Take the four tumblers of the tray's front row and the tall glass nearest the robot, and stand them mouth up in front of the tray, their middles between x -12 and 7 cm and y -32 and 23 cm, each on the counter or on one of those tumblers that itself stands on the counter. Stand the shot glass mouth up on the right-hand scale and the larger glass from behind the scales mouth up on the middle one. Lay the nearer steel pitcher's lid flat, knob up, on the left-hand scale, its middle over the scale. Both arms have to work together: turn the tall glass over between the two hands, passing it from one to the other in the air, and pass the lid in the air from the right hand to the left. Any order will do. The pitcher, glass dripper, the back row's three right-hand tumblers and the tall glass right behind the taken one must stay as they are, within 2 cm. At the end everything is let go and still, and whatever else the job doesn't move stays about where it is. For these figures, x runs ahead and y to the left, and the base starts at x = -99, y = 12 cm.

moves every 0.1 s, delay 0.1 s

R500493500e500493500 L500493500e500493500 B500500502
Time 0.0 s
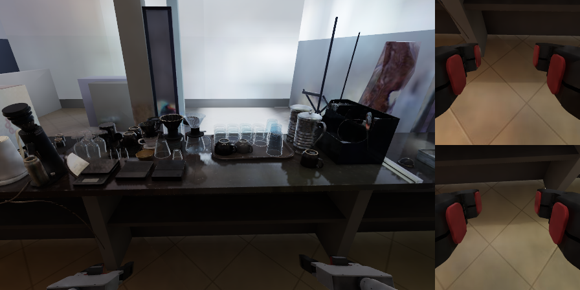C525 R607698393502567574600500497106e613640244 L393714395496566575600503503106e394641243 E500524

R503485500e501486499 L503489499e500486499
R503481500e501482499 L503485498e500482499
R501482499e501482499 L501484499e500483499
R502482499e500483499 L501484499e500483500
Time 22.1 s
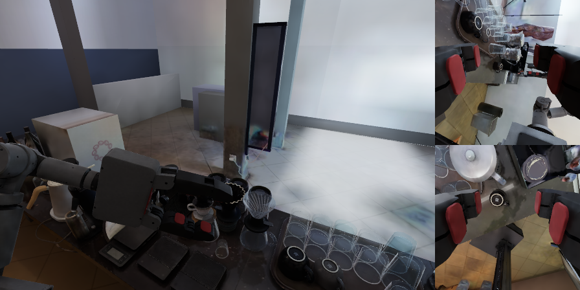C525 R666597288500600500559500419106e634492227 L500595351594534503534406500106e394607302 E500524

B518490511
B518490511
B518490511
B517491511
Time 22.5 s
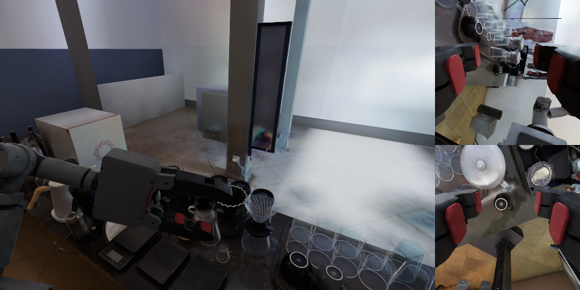C525 R666592287500600500559500420106e634486226 L500589351594534503534406500106e394601301 E500524

B517491512
B517491512
B518492511
B518492511
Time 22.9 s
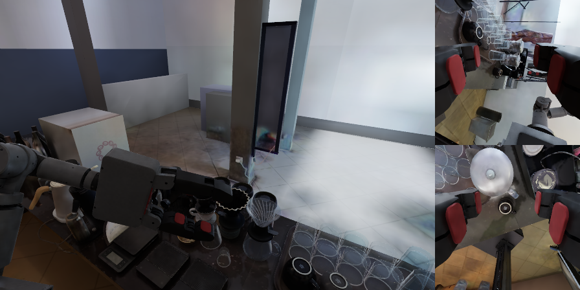C525 R666597288500600500559500420106e635492227 L501595351594534503534406500106e395607302 E500524

B518492511
B518492511
B518492511
B518492511
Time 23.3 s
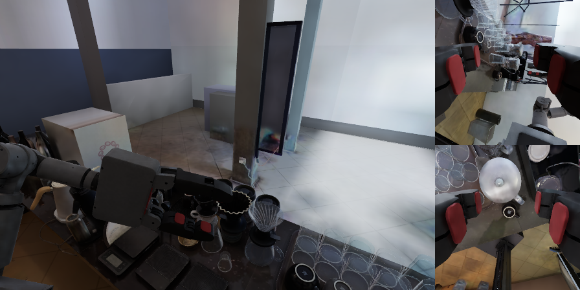C525 R666598289500600500559500419106e635493228 L501596353594534503534406500106e395607304 E500524

B518492511
B514494509
B510496506
B506498504
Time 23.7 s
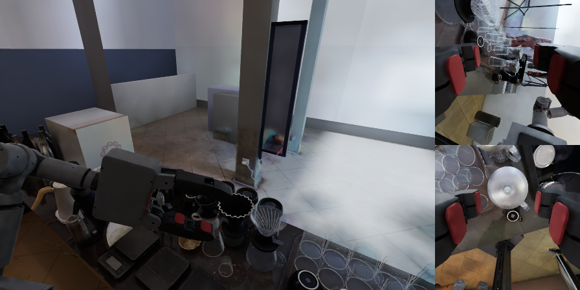C525 R664598286500600500559500419106e632493225 L499596351594534502534406500106e393607303 E500524

hold
hold
hold
hold
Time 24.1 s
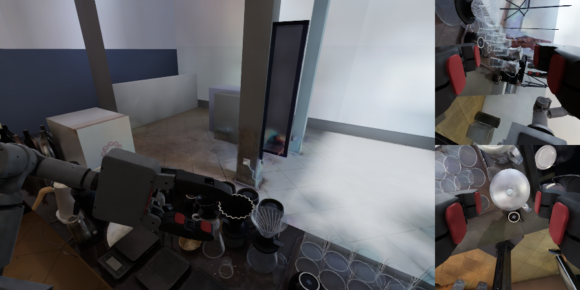C525 R664598286500600500559500419106e632493225 L499596351594534502534406500106e393607303 E498526

hold
E410588
E410588
E456541
E492507
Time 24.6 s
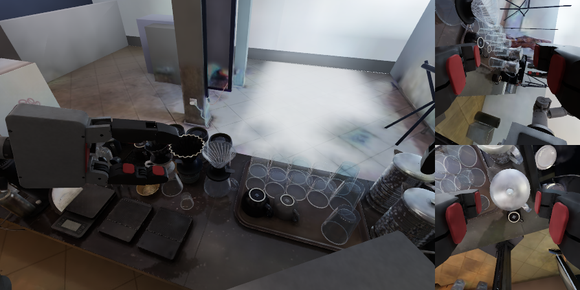C541 R644596328500600500579500439106e630490261 L467593345589534529533406509106e379605269 E483541

hold
hold
R500504500500500500460
R501508500500500500460
R502521500
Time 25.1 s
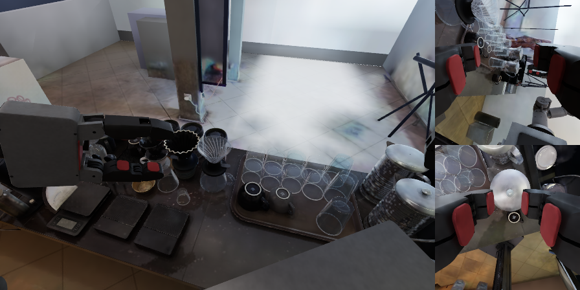C543 R641596332500600500581500441061e630490265 L464593344589534531533406510106e378605265 E482542

R502531500
R502535500501501500493
R503535501
R503530500500501500509
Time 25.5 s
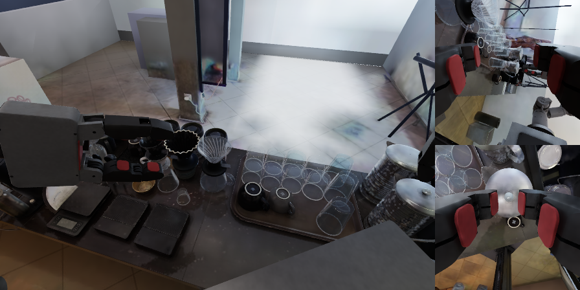C543 R642609332501600501580500440057e633492264 L464593344589534531533406510106e378605265 E482542

R502525500
R501515500500500500460
R501508500500500500460
R500506501500500500485
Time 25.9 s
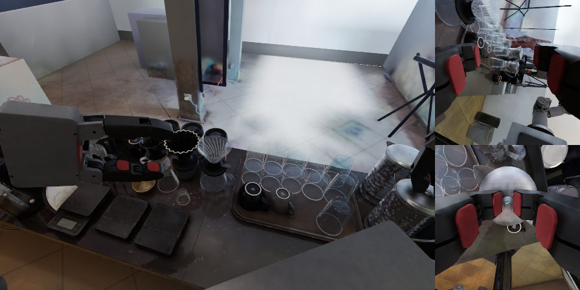C543 R643618332500600501580500440017e636494264 L464593344589534531533406510106e378605265 E482542

R500506501500500500493
R500504499
R500502500
hold
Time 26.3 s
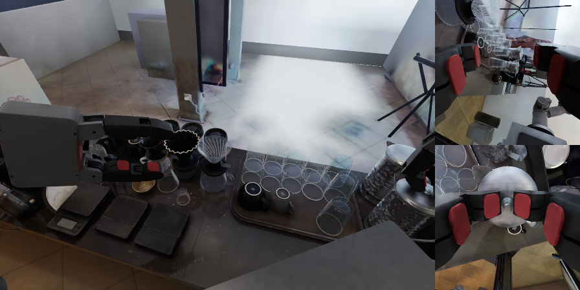C543 R643620333500600501580500440003e636494265 L464593344589534531533406510106e378605265 E482542

hold
R500495500
R500490500
R500479500
R500471500
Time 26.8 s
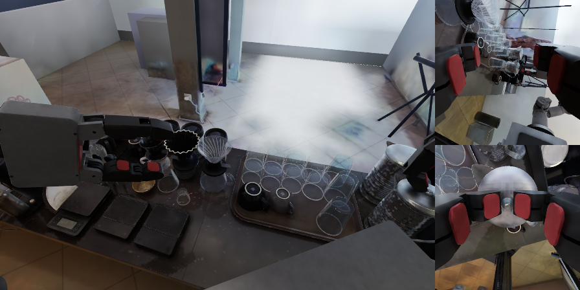C543 R643618332500600500580500440003e636494264 L464593344589534531533406510106e378605265 E482542

R495472500
R491475500500501501498 L501500501
R477485503499503502498 L501502502
R465494505498504503498 L501504503e496499499
